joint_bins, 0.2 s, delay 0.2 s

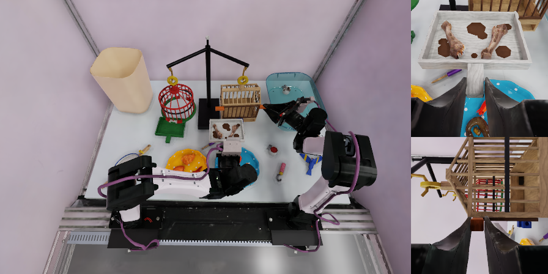R joints -10 99 37 63 -48 89, 405 -218 205, 77 63 2, 3 0 -100, 14. L joints -78 105 61 10 -75 -34, 239 -51 165, 99 -2 -14, -2 -100 2, 20. Camera -123 9 849, 51 3 -86, 1 -100 -3

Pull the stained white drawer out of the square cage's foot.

128 128 128 128 128 128 1 129 92 121 101 131 131 0
